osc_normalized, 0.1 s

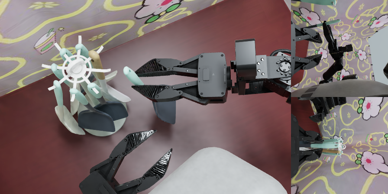R 338 -45 360, 43 87 -25, 89 -45 -1, 18. L 217 -33 351, 27 -94 20, -96 -27 0, 40. Camera 175 15 1017, 19 -9 -98, -42 -91 0

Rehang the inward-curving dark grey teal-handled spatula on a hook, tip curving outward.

[0.014, 0.002, -0.008, -0.011, 0.004, -0.018, 1.00, 0.000, 0.000, 0.000, 0.000, 0.000, 0.000, 0.11]
